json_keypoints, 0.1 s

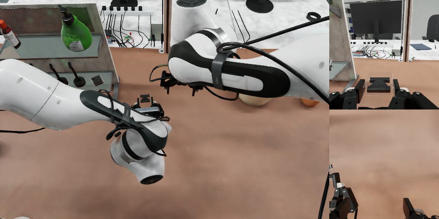R 472 -52 263, -1 1 -100, -8 -100 0, 88. L 497 88 178, 97 13 -21, 13 -99 -2, 52. Camera 14 2 887, 53 0 -85, 2 -100 1
{"right": {"points": [472.8, -52.8, 382.6, 475.9, 1.6, 262.8, 467.7, -106.1, 262.3]}, "left": {"points": [381.2, 72.0, 203.6, 502.1, 51.9, 177.5, 492.7, 123.4, 178.7]}}

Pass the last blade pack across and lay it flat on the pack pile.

{"right": {"points": [468.6, -59.2, 383.6, 471.9, -5.1, 263.7, 464.0, -112.8, 263.5]}, "left": {"points": [398.3, 112.1, 215.7, 516.4, 124.0, 191.8, 508.9, 155.0, 191.7]}}
